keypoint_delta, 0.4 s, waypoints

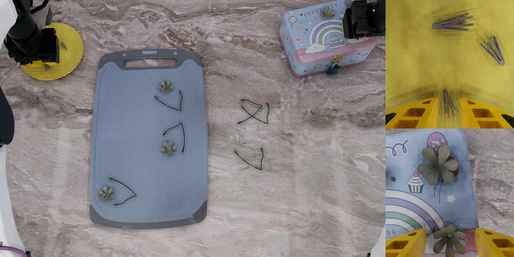R 338 779 519, -2 96 28, 100 0 9, 44. L -345 850 493, 0 100 4, 100 0 9, 19. Camera 871, -2 93 36, 100 2 0

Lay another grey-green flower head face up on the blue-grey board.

R500500500510500500489500498 L500508496500501498500501498
